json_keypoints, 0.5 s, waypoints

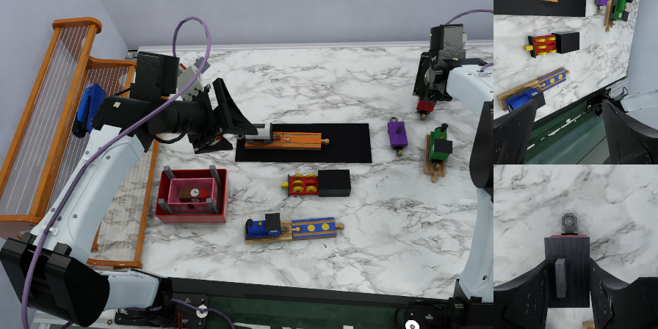R 550 -306 45, 62 -16 -76, -23 -97 2, 39. L 286 127 243, 42 -63 -65, 2 -71 70, 70. Camera -128 5 865, 49 14 -86, 8 -99 -12
{"right": {"points": [474.9, -287.0, 137.1, 556.5, -277.8, 44.8, 542.9, -334.9, 45.8]}, "left": {"points": [235.0, 202.7, 321.5, 286.5, 94.8, 275.2, 284.5, 158.9, 211.6]}}

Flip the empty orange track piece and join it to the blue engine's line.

{"right": {"points": [474.8, -286.5, 138.9, 558.7, -269.2, 46.6, 540.8, -343.5, 48.1]}, "left": {"points": [233.4, 201.8, 322.3, 285.9, 94.6, 275.4, 284.2, 159.4, 212.5]}}
